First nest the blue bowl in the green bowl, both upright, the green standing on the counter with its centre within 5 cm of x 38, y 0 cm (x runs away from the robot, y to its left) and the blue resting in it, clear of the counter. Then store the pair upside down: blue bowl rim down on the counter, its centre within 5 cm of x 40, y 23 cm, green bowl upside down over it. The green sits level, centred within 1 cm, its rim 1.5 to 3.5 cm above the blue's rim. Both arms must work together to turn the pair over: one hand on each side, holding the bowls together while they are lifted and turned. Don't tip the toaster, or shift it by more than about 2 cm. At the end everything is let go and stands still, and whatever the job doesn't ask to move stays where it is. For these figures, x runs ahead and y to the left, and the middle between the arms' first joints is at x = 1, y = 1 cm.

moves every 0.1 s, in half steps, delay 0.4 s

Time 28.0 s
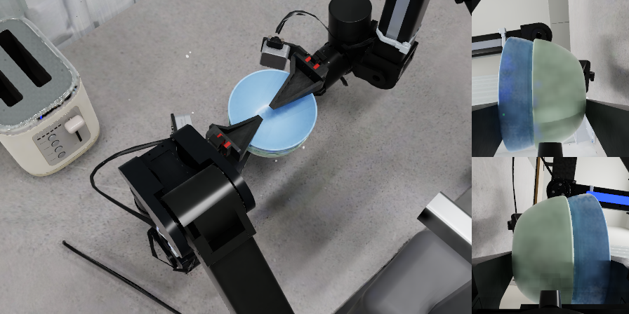C563 R515694363428501430515402484072 L510695359571501570484598515072

R500502500581498578490 L504500498581504580490
R502502500585498582490 L504500496584504584490
R502500498585498582490 L506500494586506586490
R502500498585498582490 L508502495586506586490
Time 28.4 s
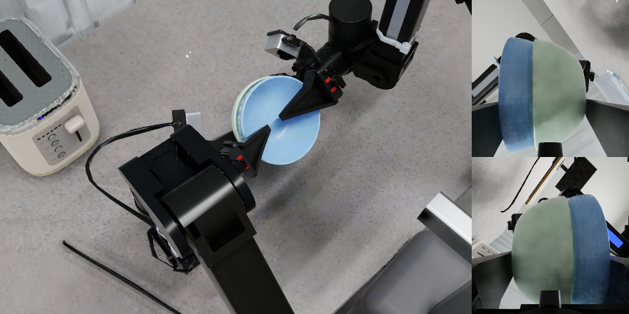C563 R515694363428501430552434446072 L509695359571501571447567552072

R504502498585496580490 L508504495584506584490
R504502496583496578490 L509506493582506584490
R506504494581494576490 L511508491581508582490
R509504493575494571490 L511508491577508578490
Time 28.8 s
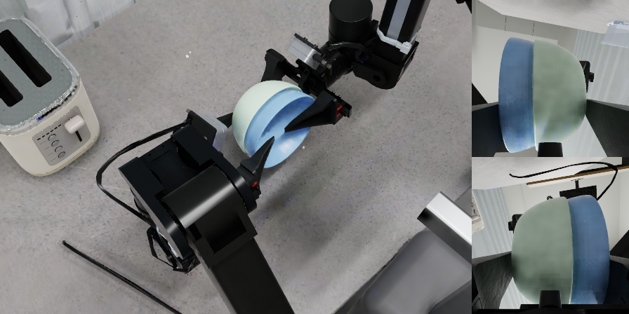C563 R514694363428500431569503428072 L509694360570502572428498570072

R511506491573492569490 L513510489573508573490
R511508489568492563490 L513512489565510569490
R511510489562492556490 L513514489560510564490
R509510493555494550490 L513516491550506554490
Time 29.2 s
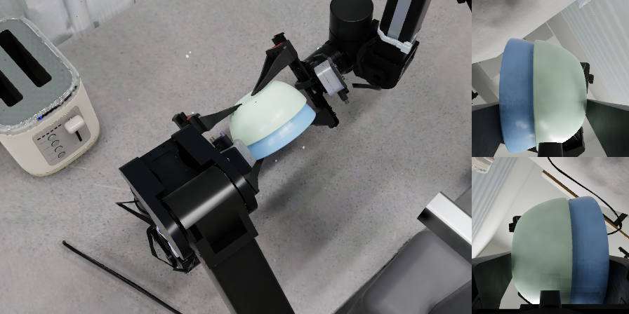C563 R514693364427501432553564444072 L508693360569501573444437554072

R509512493549494546490 L511514491547506547490
R506512494528496524490 L509514493526504526490
R504512496508498505490 L504516496507502509490
R502512500497500492490 L500514500
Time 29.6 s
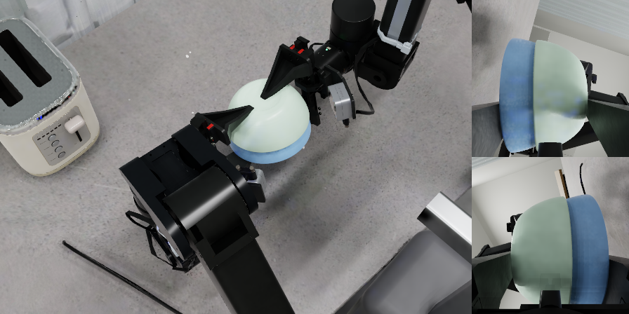C563 R514692363428500431516597483072 L509692360570501571484403518073

R500510502493502489490 L498514504492496495490
R500512502491502487490 L496514504490494495490
R500510504491504487490 L496514504490494493490
R498510504493504489490 L496514506492494495490
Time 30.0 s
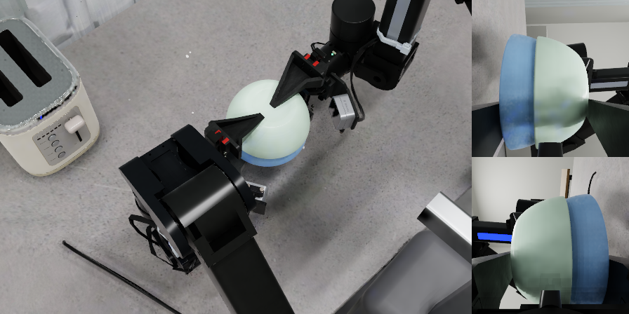C563 R515693362430500428497600503072 L511692358573500568502400499073

R498508504495504492490 L494508506494494498490
R498504504496502494490 L494506506496494498490
L496504504
L496500504
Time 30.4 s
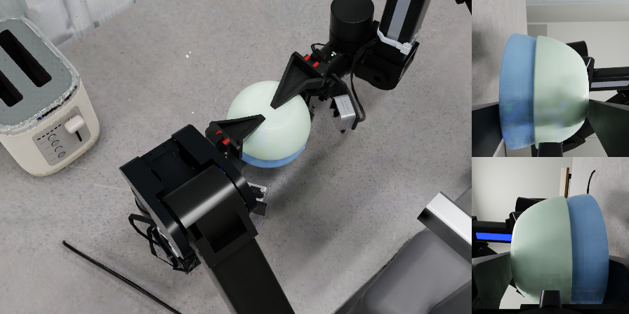C563 R515693362430501428498600502072 L511693358573501568501400500073

L496498504
L496498504
hold
hold
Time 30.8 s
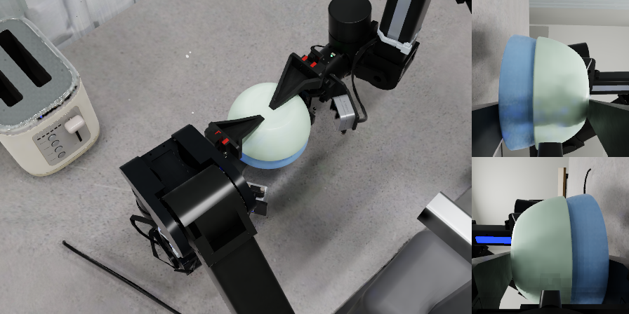C563 R515694362430502428502600500072 L511694358572501569499400503073

R498490500502500502522 L496492500504496502520
R496480498504500504522 L494486498504494504520
R487482489506500504515 L488488495504490504513
R475490478506498502500 L488494493504490504500
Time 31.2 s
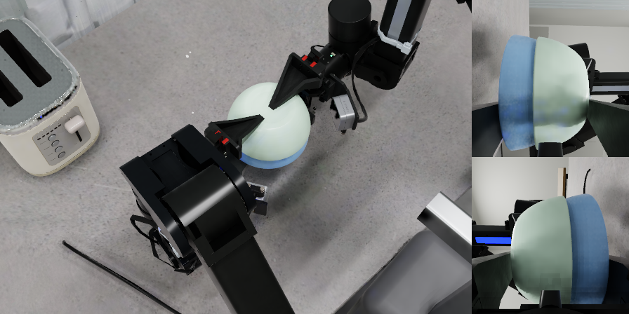C563 R515694362430502429502600500072 L511694358572501569499400503073

R462504469506498496500 L475502488502482504500
R452508465510496495500 L465504484502478504500
R443514458512496495500 L453508479502478506500
R437520454512496495500 L448512474504478506500
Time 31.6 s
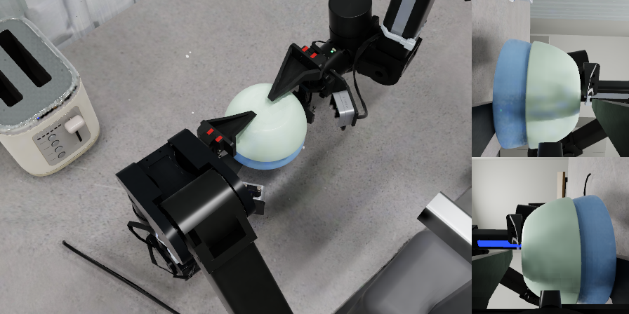C563 R514693363428503430503600501092 L507693357567502574499400504091

R451516460508496497500 L463512479504484506500
R451520460506496496500 L465514480504488506500
R443520458506496498500 L458516475502486506500
R435522451506496498500 L448520470502484506500
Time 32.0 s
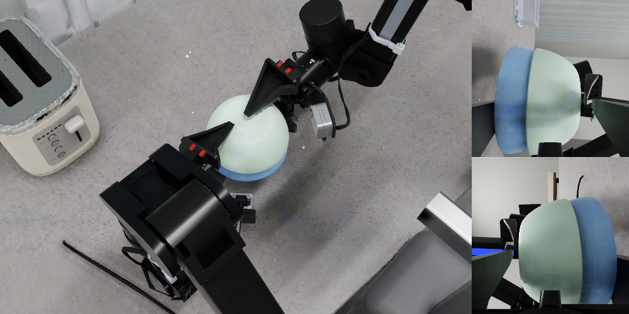C563 R505696358429510431508599506092 L498695353554504584498400506091

R439524452506494498500 L448522468504486506500
R441524458506494498500 L450524468504488506500
R441524458506494498500 L448522466504490506500
R462514469 L471512480504496506500
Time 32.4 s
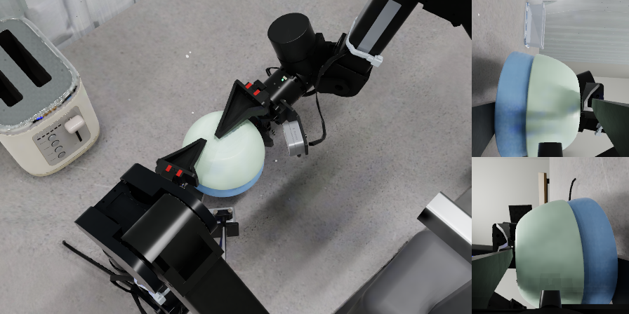C563 R495701352430516431512599511092 L488698348543505590498400507091

R466514474 L473512480502498506500
R460516473502494502500 L464516473501496508500
R454518469504492500500 L454522467502492506500
R456518469504490498500 L452524467500494506500
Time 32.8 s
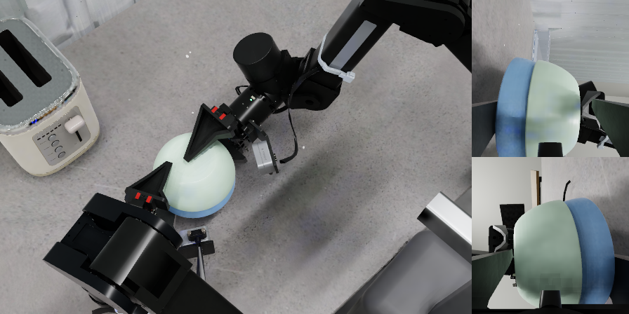C563 R485706346432521430515598515092 L477703342531506595497400507091

R458520473506490498500 L454524469499498508500
R471514478504492500500 L473516480499502508500
R481512481504494498500 L485514487497504510500
R483510485506494498500 L489514491497506512500
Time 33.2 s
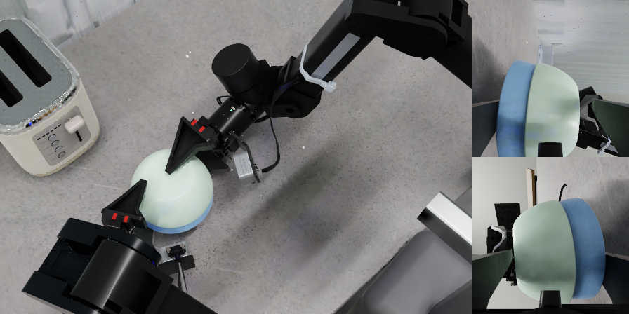C563 R477710343434524429517597517092 L466708335523507597497400508091

R487508487506494498500 L492514495495506512500
R495508490506494498500 L502512498495506512500
R499506492506502500500 L510510505493506514500
R498506494508510501500 L511510509493506514500
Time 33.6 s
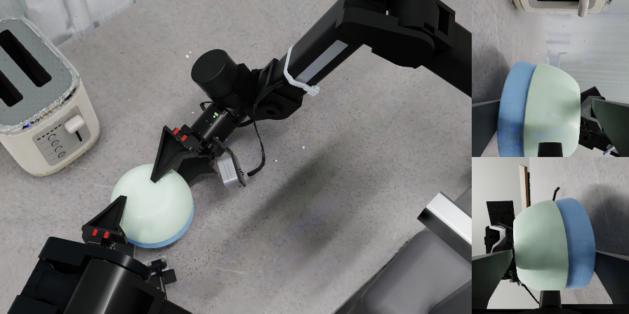C563 R472714343436529429520596521092 L459712331521512597499401512091

R502512498508512503500 L511508513491506515500
R502514502506512506500 L511508513489506517500
R517508521506510504500 L509510513487506517500
R529500538508510503500 L509510513487506517500
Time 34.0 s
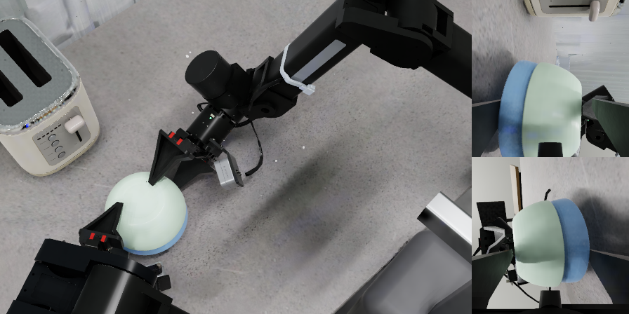C563 R473718344435535432525594525092 L459715330520519596503402519091

R529506540512506495500 L499508510486502501500
R522510530517502491500 L490508505485496485500
R517508511521496485500 L482504499488492473500
R514504507523496486500 L480500497490490467500
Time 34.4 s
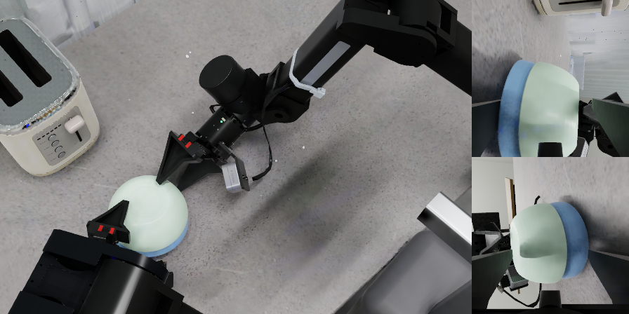C563 R476720347431537438526593527092 L459717331520528594510404527091

R513500511523496486500 L478500494491490463500
R513500515523496488500 L480500495493490461500
R525492512514494495500 L484504493493490461500
R538484507506492500500 L486506493491490461500
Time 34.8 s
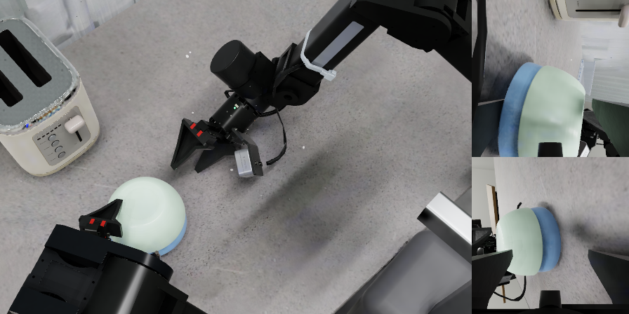C563 R482723355434552446537585537092 L455718330519536591496407538091

R547466493500490504500 L487514491486488465500
R547450481498488506500 L489520491484488471500
R544438473498488506500 L483522487482488477500
R542438473498488506500 L479522483477488478500
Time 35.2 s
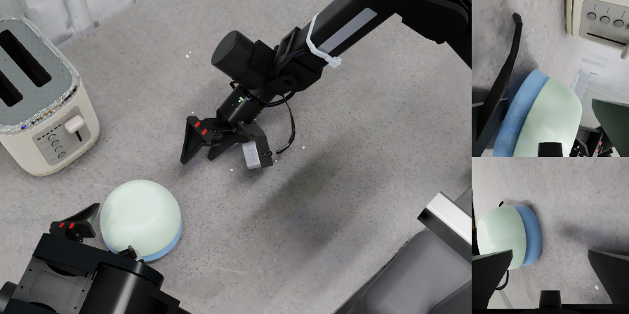C563 R487723360438562451542578546092 L450718329519537591475412541091

R536448474498490504500 L476520474477486480500
R530456478498490504500 L474514470479486483500
R515474483498492504500 L475502458489490489500
R503484484498494506500 L477494450496496496500
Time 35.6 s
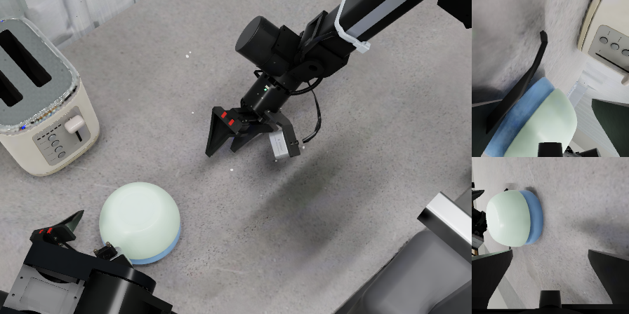C563 R498714359440562449540578548092 L445721325518544588455424547091

R495490486498494506500 L488480443502498500500
R491488487498496506500 L496468444502498502500
R489486487498496506500 L501470462
R489486487498496506500 L502468470504500504500
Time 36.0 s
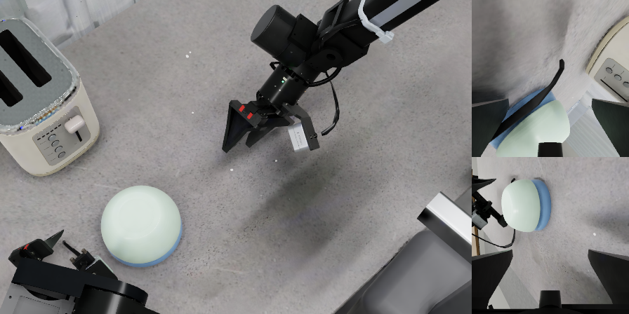C563 R503709358442562448540578549092 L440722318514552584445433550091

R491490489498496506500 L504472476
R494494494 L502470476504500502500
R496496496 L501474480
L501480492
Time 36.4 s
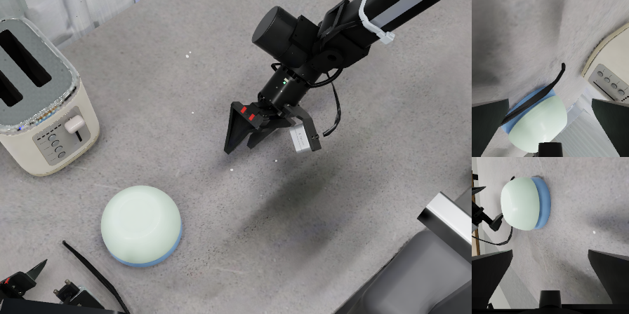C563 R503709357442562447539578549092 L438718306510552585442434548091

L500484496504502504500
L500486498504502504500
L500486496
L500486496
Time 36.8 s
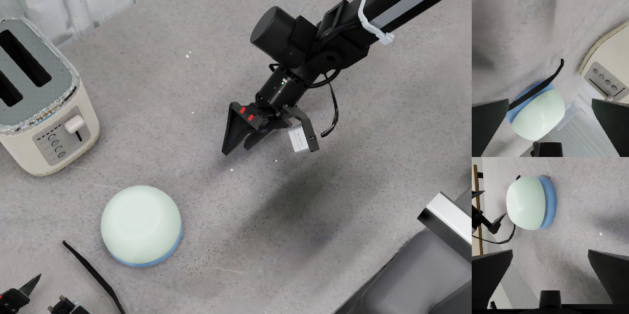C563 R502708356441560446536579549092 L438714300509552585440435546091

L498486498
L498486498504502504500
L500488500
L500490504
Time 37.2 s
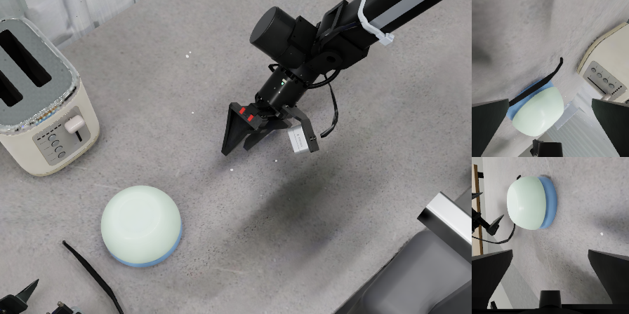C563 R502708356441560446536579549092 L438712297508552585440434545091

L501492508
L501494510
L499494510
L499494510
